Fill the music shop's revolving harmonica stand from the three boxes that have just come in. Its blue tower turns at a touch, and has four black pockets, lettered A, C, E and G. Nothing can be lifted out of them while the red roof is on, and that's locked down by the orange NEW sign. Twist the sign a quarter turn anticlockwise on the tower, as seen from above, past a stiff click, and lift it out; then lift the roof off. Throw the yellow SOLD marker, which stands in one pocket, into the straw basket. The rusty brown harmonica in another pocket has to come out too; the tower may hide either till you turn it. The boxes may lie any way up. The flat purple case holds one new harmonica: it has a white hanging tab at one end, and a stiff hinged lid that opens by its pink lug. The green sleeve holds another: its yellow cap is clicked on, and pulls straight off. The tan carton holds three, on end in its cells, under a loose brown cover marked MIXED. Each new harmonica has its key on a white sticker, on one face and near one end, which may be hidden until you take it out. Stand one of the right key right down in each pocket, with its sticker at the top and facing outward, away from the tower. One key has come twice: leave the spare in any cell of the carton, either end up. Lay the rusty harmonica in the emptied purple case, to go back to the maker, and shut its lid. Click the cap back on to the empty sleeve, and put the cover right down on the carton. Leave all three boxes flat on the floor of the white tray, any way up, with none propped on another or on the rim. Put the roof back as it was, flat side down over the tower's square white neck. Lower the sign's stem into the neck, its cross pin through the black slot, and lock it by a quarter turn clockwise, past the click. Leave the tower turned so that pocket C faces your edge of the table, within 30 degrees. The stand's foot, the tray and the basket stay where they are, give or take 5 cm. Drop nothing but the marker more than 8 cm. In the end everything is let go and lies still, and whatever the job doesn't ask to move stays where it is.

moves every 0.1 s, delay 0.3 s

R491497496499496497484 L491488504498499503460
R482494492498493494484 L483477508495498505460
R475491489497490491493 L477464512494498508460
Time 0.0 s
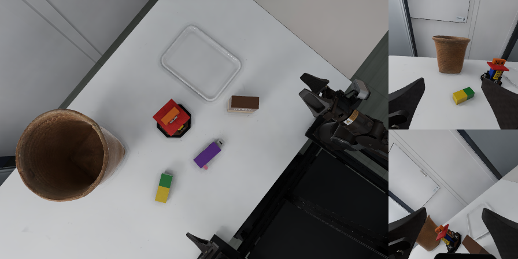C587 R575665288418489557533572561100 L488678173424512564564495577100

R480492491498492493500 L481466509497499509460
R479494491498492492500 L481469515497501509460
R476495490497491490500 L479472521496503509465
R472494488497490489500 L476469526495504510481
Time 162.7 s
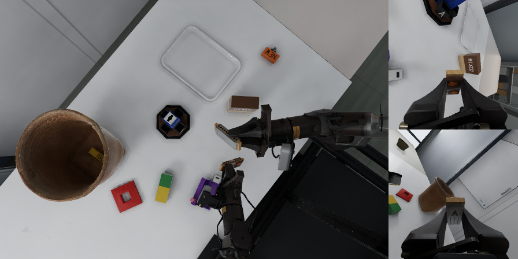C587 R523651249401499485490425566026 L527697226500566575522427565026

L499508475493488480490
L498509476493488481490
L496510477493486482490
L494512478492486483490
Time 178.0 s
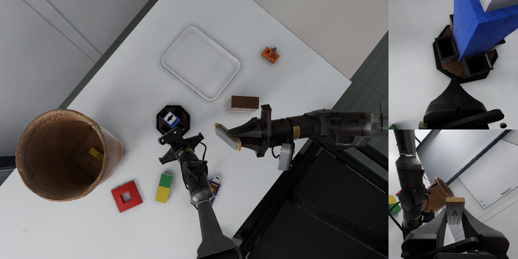C587 R523651249401499485490425566026 L484725251471586542584502554000

L508488513502504501500
L505488511503503501500
L503488509503502501500
L502481501503500501500
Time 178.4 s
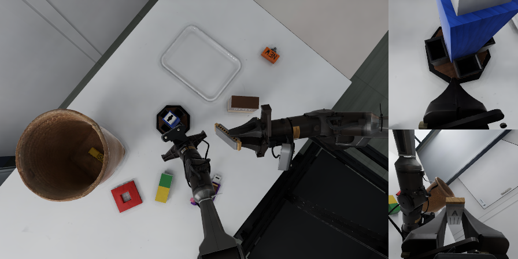C587 R523651249401499485490425566026 L487725253473586543586502551000

L504475494503500501500
L508466487503500501500
L511460483
L508468489
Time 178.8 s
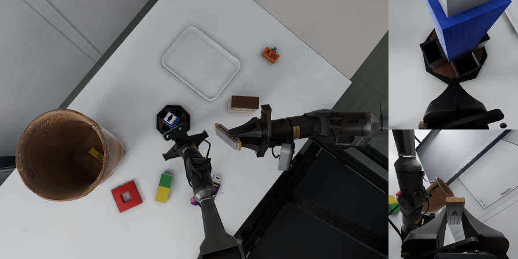C587 R523651249401499485490425566026 L488725253473586544587502550000

L504478496
L501486500
L500488501
L500488502
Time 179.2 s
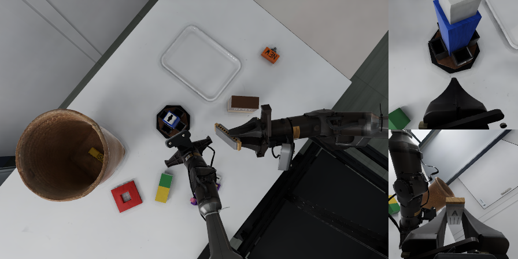C587 R523651249401499485490425566026 L491717249473585545587501550000

L500488502
L500487502
L500487502
L500487502
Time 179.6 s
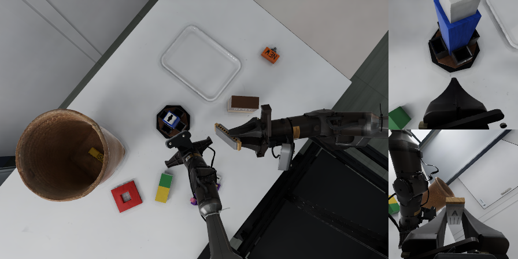C587 R523651249401499485490425566026 L491717248473586544587501550000

L500488502
L500488502
L500490502
L500491502
L500491502
L500493502
L500494502
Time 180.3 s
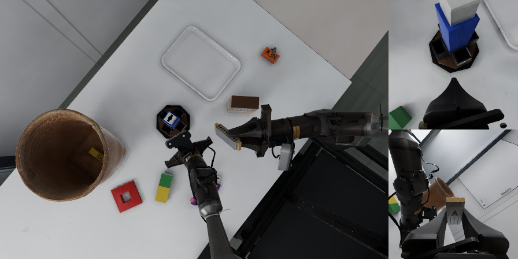C587 R523651249401499485490425566026 L491716248473585545587501550000

L500494503
L500494503
L500494503
L500494503
L500494503
L500494502
L500494503
L499495503
L499495503
L499495503
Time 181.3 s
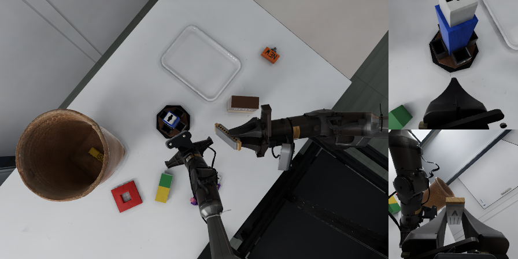C587 R523651249401499485490425566026 L491715248473585545587502550000

R495506502495503498490 L499487490501501501500
R490513505491506497490 L499479477502502501500
R488517506489508497490 L499476470502503501500
R486522506488509496490 L497476467502503501500
R486522506487509496490 L496476466502502501500
R487522506487509496490 L496477467502502501500
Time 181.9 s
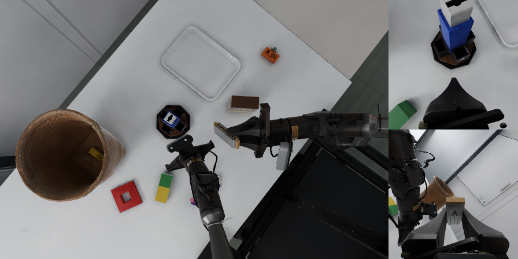C587 R522652250401499489492430571026 L492711244473585546588502548000

R486522506487509497490 L497477466501502501500
R486521506487509497490 L497476464501503501500
R486518506488509497490 L497478465501503501500
R486518506488509497490 L498478465501503501500
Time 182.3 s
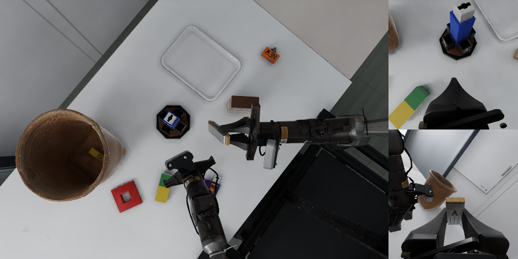C587 R517659252400503499497441581026 L492703233474583549589501545000

R486518506487509497490 L498477464501502501500
R487518505488508498490 L498478465501502501500
R484521505486510497490 L498486477
R482525506483511497490 L499494489
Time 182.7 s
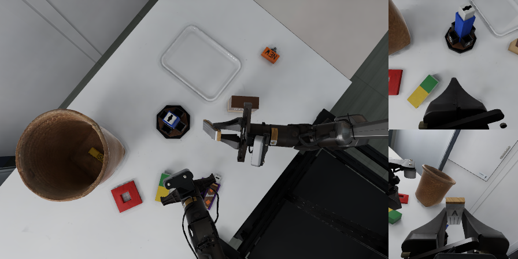C587 R513665255401508509504454589026 L492695222476582551591501541000

R481527507481512496490 L499499496
R481528508480513496490 L498500498
R481528507480513496490 L498500499
R481530506480513495490 L498499499
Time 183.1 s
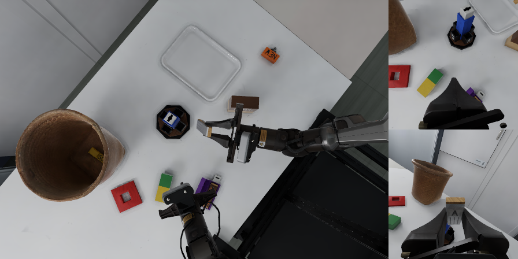C587 R508671257403514518514469594026 L492690215476582553592502539000

R482531506480512494490 L498499499
R482533505480512494490 L498499499
R482533504480511494490 L498499499
R482533504480512494490 L498499499
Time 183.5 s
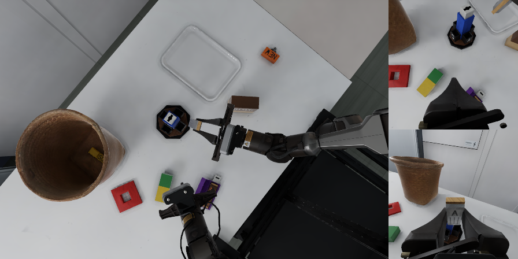C587 R501679261407522530528490595026 L492690215476582553592502539000

R483532504481511494490 L498499499
R485529503483510494490 L498499499
R488525503486508495490 L498499499
R492523503490505496490 L498499499
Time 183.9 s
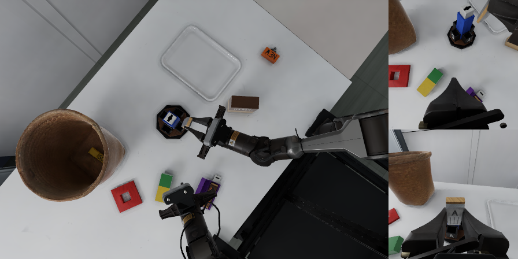C587 R495688263413534536542509590026 L492690215476582552592502539000

R495521502495502497490 L498499499
R497519501497501497490 L498499499
R498516499497501498490
R497514499
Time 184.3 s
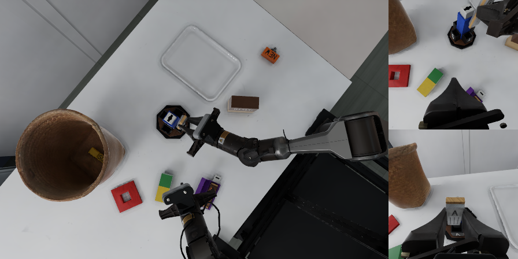C587 R491695264418543539551521584026 L492690215476582552592502539000

R497514499498501498490
R497514500498501498490
R498512499
R499509499
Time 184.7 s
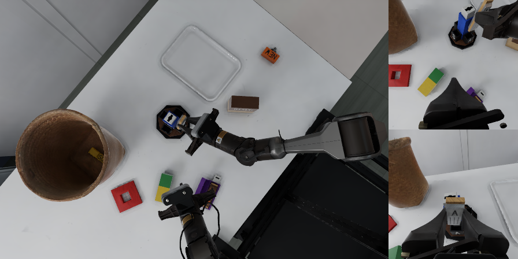C587 R491698265419545539553524582026 L491690215476582552592502540000

R500507499
R500506499
R500506500
R500506500
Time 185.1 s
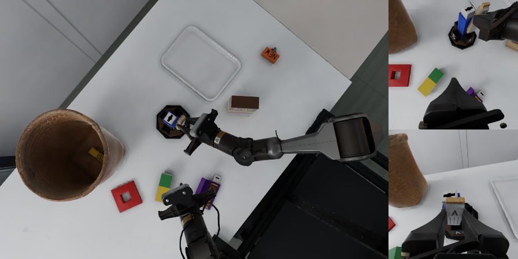C587 R490700265420546539553524581026 L491690215476582552592501540000

R500506499
R500506499
R500506499
R500506499
R500506499
R500505499
R500503499
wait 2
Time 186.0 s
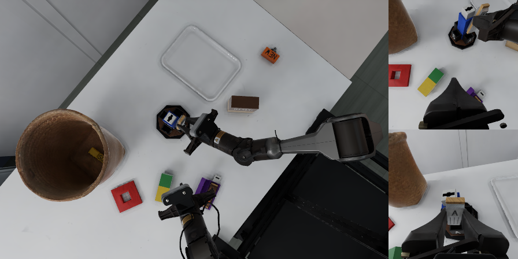C587 R490701265420546539554524581026 L491690215476582552592501540000

hold
R501505499
R501509499501501499490
R501512499
R502511499
R502508500
R501507499
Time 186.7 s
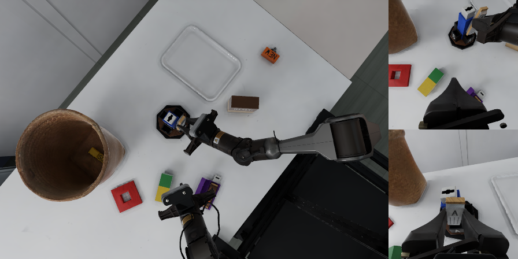C587 R490703265421547539554524581026 L491690215476582552592501540000

R502505499
R503504499
R504502500
R505502501
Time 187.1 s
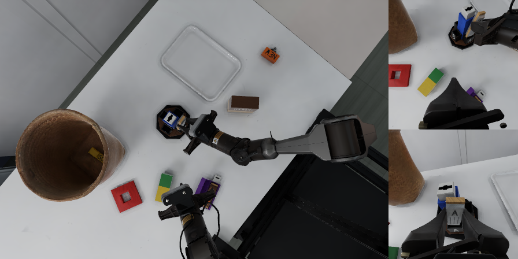C587 R490706265421547540555524580026 L491690215476582552592501540000

R505503501502500499490
R505503500503500498490
R504503498505500497490
R503505498507500496490
